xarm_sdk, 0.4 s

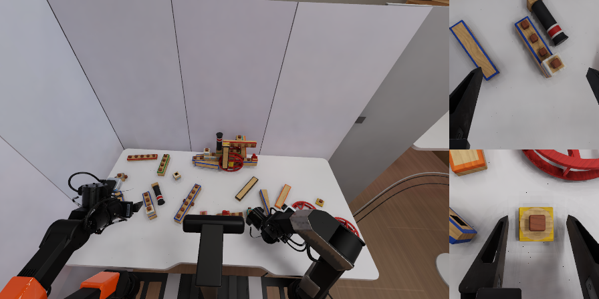R 230 -282 19, 48 -50 -72, -72 -69 0, 53. L 225 327 175, 69 -1 -72, -3 -100 -1, 97. Camera -100 -13 808, 70 -1 -72, 3 -100 4
right.set_servo_cartesian([229.5, -281.6, 18.5, -179.8, -44.2, -46.3])
right.set_gripper_position(463)
left.set_servo_cartesian([224.6, 326.9, 174.7, -179.6, -43.9, -1.8])
left.set_gripper_position(850)

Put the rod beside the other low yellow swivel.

right.set_servo_cartesian([244.8, -236.2, 60.1, -179.2, -44.3, -44.8])
right.set_gripper_position(524)
left.set_servo_cartesian([224.7, 326.9, 174.8, -179.6, -43.9, -1.7])
